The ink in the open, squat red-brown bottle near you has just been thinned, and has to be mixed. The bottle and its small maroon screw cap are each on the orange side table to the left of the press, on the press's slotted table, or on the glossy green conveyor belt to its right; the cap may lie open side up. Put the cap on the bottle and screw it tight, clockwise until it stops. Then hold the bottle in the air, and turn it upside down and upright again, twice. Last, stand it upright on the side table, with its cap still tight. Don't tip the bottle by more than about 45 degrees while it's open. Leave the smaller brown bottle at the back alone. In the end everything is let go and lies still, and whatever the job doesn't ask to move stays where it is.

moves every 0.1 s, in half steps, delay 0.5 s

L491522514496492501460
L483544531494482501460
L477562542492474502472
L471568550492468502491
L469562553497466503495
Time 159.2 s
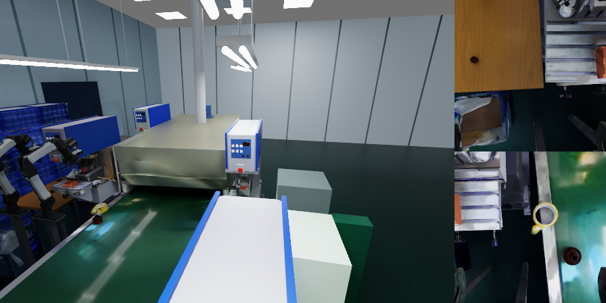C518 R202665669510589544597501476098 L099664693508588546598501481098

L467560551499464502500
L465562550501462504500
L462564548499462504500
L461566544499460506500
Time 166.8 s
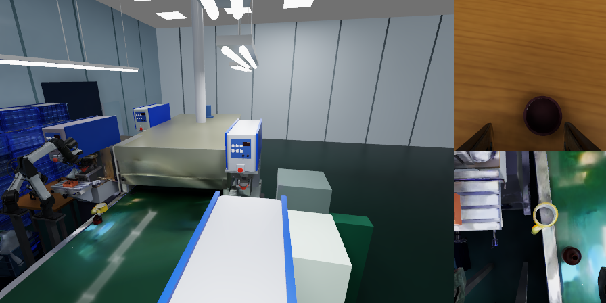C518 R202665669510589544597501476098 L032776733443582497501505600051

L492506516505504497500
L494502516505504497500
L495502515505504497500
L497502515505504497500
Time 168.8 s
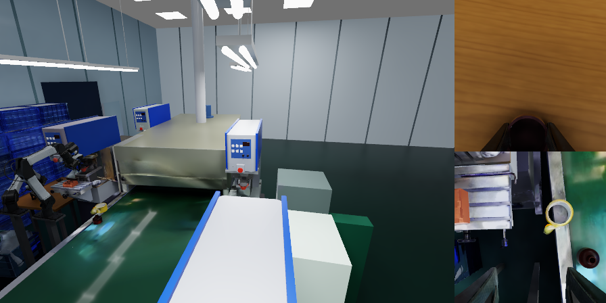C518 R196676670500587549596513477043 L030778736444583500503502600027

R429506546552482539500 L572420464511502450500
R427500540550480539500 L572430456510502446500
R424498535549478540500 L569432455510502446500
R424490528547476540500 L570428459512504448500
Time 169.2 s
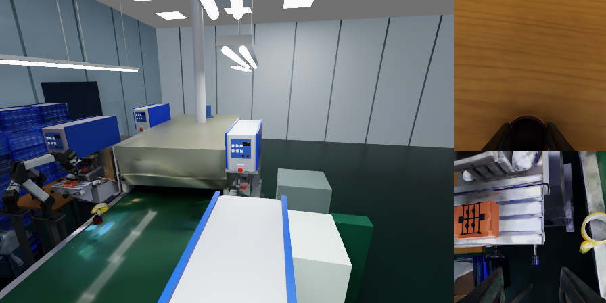C518 R188686675484575564592534483043 L038770731457590500506503600027

R423486522545472541500 L575426462512506448500
R424478516541470542500 L580426465513506450500
R423472514539468542500 L582426464513506452500
R425462514533466542500 L584426464514506454500
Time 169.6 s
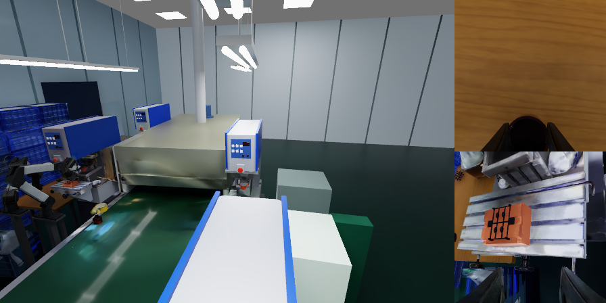C518 R178695678467559574584554495043 L048762725481598504506498600027

R426460516527464543500 L581426462514506454500
R425458514522462542500 L580426465514506456500
R422460508520462540500 L580426465512506456500
R419464495517462537500 L581426462513506458500
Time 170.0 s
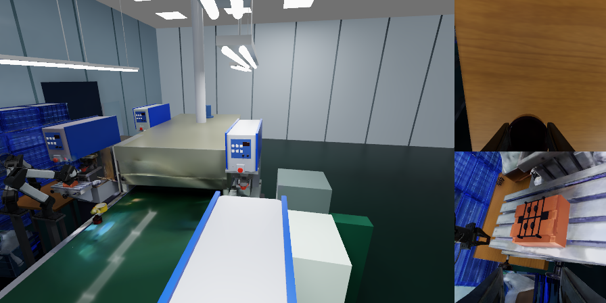C518 R167700679448540576571570512043 L058755719506599508507491599027

R415466487516462533500 L583426462513508458500
R415470481514468525500 L583426460513506458500
R415474481515474519500 L581424462511506458500
R443472487515484513500 L583426460511506458500
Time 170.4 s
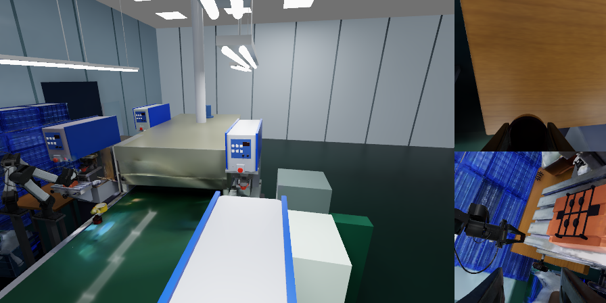C518 R156701681430523568551583524043 L069748713526596512506486599027

R472472496514494509500 L583424460511506458500
R497474505514500505500 L584424457511506458500
R499480502511502502500 L584422457511506458500
R499488502506500501500 L584422457511506458500
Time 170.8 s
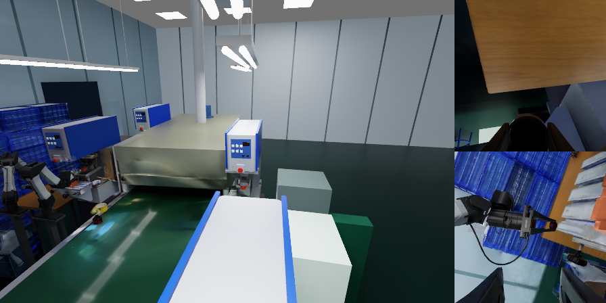C518 R143702679417512554533589531043 L080741708544588515506480598027

R498490500 L584422455511506458500
R498492500 L586422455510506456500
R498494500 L586420455508506457500
R498494500 L584418455508504457500
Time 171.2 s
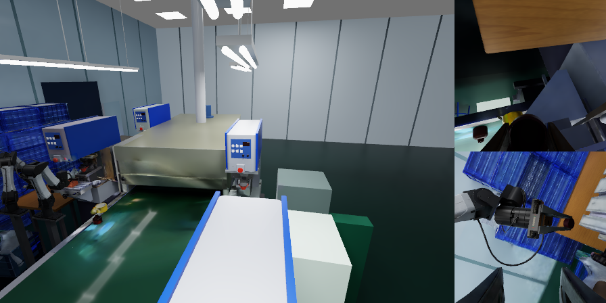C518 R139699678414507551529589536043 L090734702560578517504476597027

L584416455510502456500
L582416454510498456500
L580416456508498457500
L579416459508496457500
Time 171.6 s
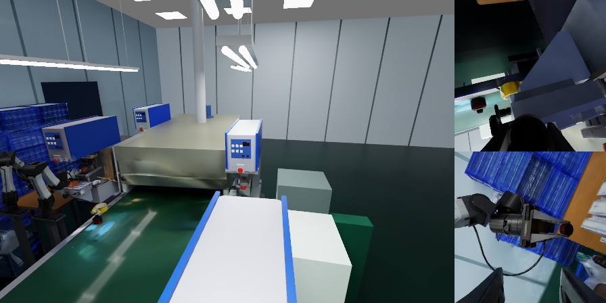C518 R139699678414506551529588537043 L100726697573566518502472596027

L575418462506496457500
L557434472504494466500
L549440480503494468500
L545446483502496473500
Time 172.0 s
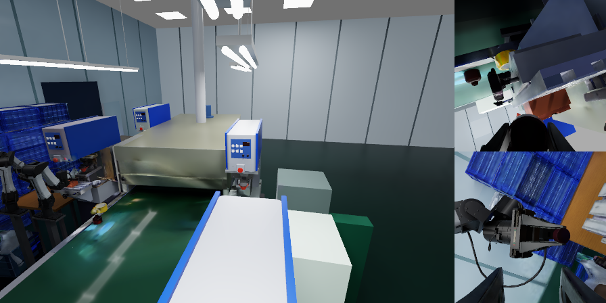C518 R139698678414506551529588537043 L111718690583552520498467594027

L547448481502498473500
L539452484503498477500
L532456488501498479500
L527462492500498484500
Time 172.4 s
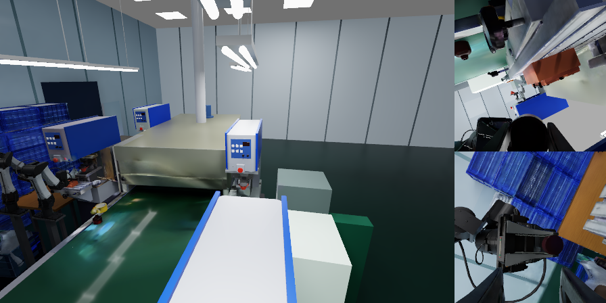C518 R139698678414506551529588538043 L120710686589540522493465593027

L527464492501500485500
L524466490501500485500
L524466488501500485500
L524468488501500485500
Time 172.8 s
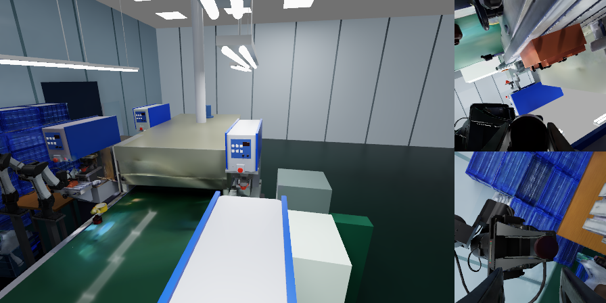C518 R139698678414506551529588537043 L125706684592533523490465593027

L524468488501500487500
L518470490501502487500
L512474491504502489500
L508478492502502489500
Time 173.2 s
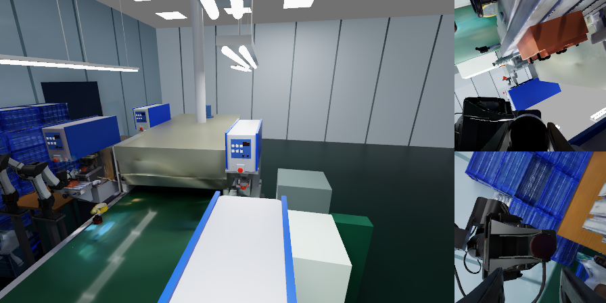C518 R139698678414506551529588537043 L128704683592531523488466593027

L508480490502502491500
L508480490502502491500
L508480490502502491500
L508482490502502491500
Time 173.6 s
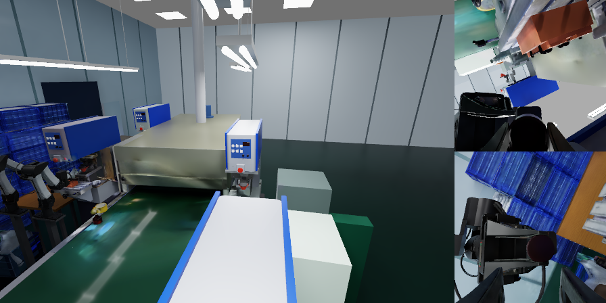C518 R139698678414506551529588537043 L130703683593530523487466593027

L506488492501502494500
L503494495
hold
hold
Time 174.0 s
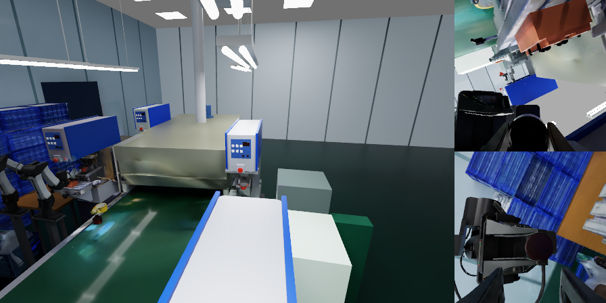C518 R139698678414506551529588537043 L130702683593528524486466593027

hold
hold
R492498510
R483494523
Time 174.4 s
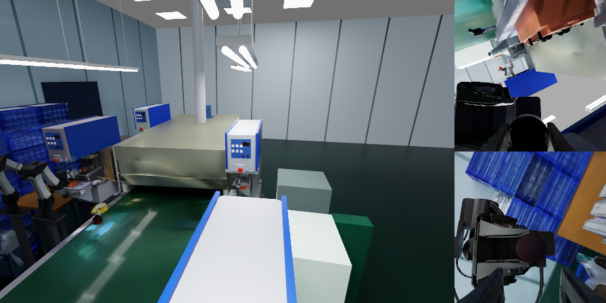C518 R139698678414506551529588537043 L131700682594525523486466593027

R484496520
R484506520
R486512518494504501500
R484512518494504501500
R485508516
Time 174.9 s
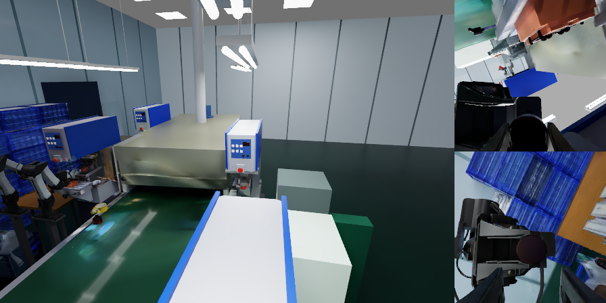C518 R138697679414505551529587539043 L131700682594525523486466593027

R487506513
R486508510
R486510510
R486510510
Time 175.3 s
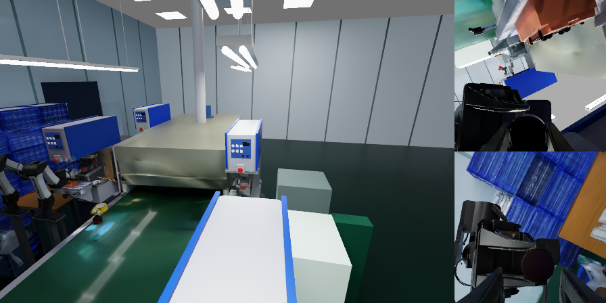C518 R134697681414506550529587539043 L131700682594525523486466593027

R492508508
R498504509
R502502508
R501504506
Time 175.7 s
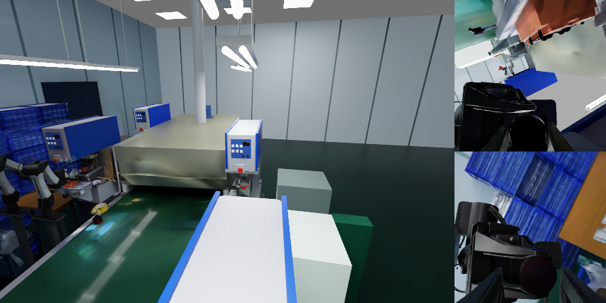C518 R131698682414506551529587539043 L131700682594525523486466593027

R501504506
R501506504
R501504504
hold
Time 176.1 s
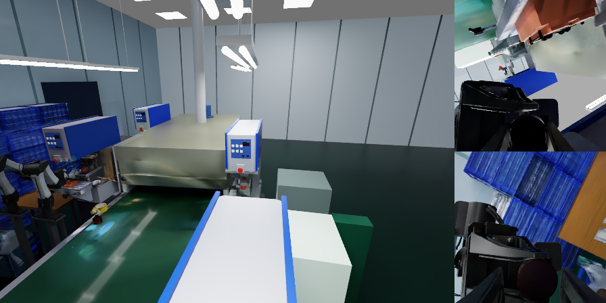C518 R130698683414506551530587539043 L131700682594525523486466593027

hold
hold
R504500501
R508500500
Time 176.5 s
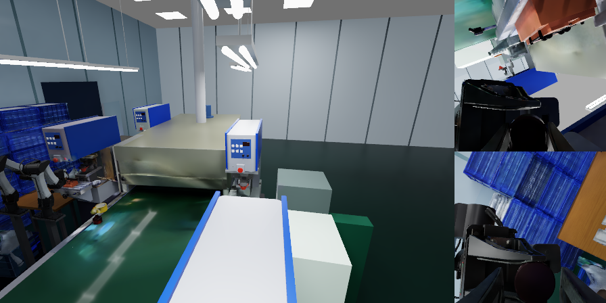C518 R130698683415506552529588537043 L131700682594525523486466593027

R508500500
R506500499
R504500499
R504500499
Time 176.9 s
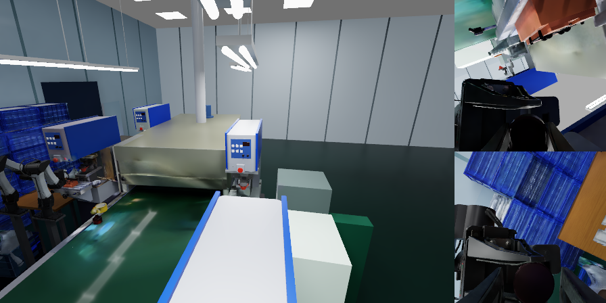C518 R131698683415506552529588537043 L131700682594525523486466593027

R504500499
hold
hold
hold
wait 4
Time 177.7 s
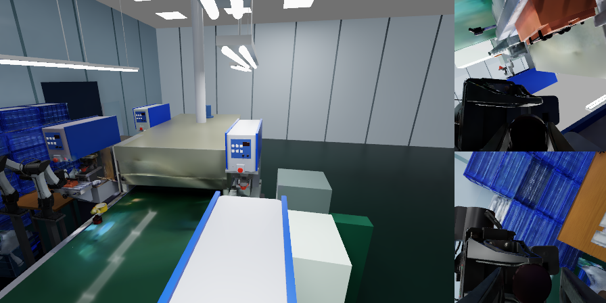C518 R131698684415506552529588537043 L131700682594525523486466593027

hold
hold
R500498500502500500460
R500498500502500500460
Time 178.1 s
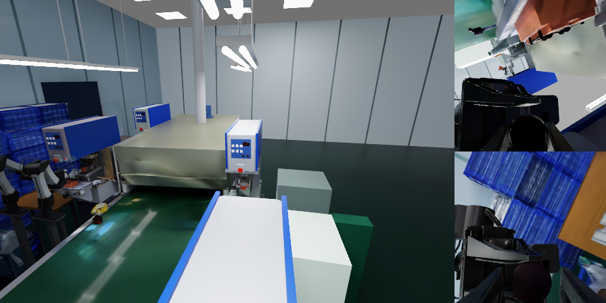C518 R131699683415507552529588537043 L131700682594525523486466593027

R500498500502500500474
R500498500502500500474
R500498500502500500474
L500502500500500502516
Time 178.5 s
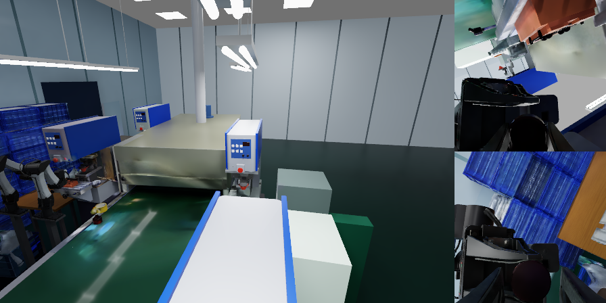C518 R131699683415507552529588536027 L131700682594525523486466593027

L500502500500500502516
L500500500500500500510
hold
hold
hold
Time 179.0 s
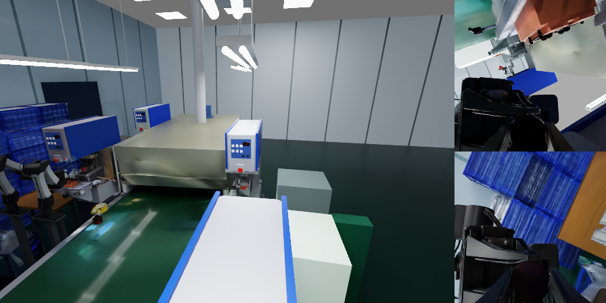C518 R131699683415507552529588537027 L131700682594525523486466593033

R529500501501502498490 L489506498502502501500
R556498503503504493490 L477516499505502505500
R578506500505508488490 L473516492513506509500
R576518492505506485490 L475514481519510512500
R570534483504504483490 L488506468526518516500
R568546476504504481490 L497504462531522519500
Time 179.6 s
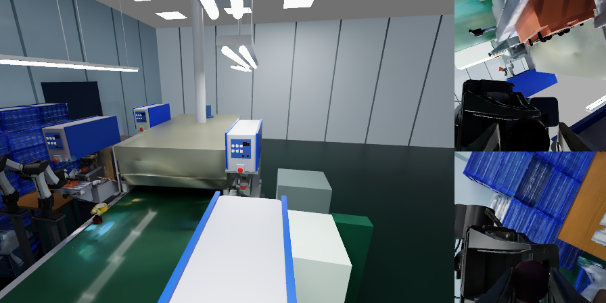C518 R132698683415506552529588538027 L131701682594526523487466593042

R564550468505506478490 L504502458536524520500
R563556460505506478490 L509500459536524522500
R559562453505508478490 L512496462538526522500
R556566452503508479490 L514492464540526523500
